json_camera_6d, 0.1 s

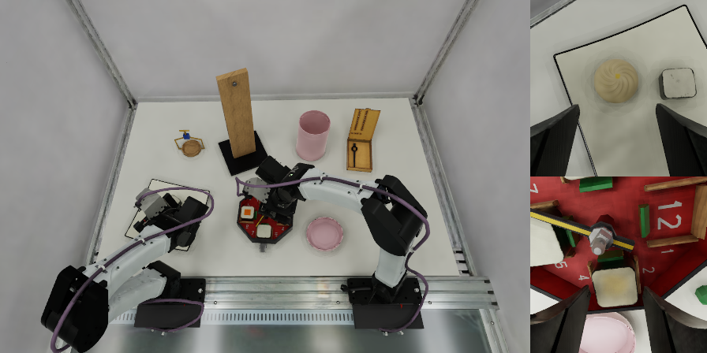R 56 113 975, -26 41 88, 24 -85 47, 50. L -319 137 953, -70 -20 69, 59 -70 39, 77. Camera 970, -3 -49 -87
{"right": {"position": [0.056, 0.113, 0.975], "rotation": [-0.936, -0.332, -0.120, 0.241, -0.850, 0.468], "gripper": 0.050}, "left": {"position": [-0.319, 0.137, 0.953], "rotation": [-0.405, -0.681, -0.610, 0.590, -0.705, 0.394], "gripper": 0.077}}

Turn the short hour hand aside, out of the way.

{"right": {"position": [0.055, 0.093, 0.932], "rotation": [-0.952, -0.268, -0.150, 0.165, -0.858, 0.486], "gripper": 0.050}, "left": {"position": [-0.319, 0.137, 0.953], "rotation": [-0.405, -0.682, -0.609, 0.589, -0.704, 0.396], "gripper": 0.078}}
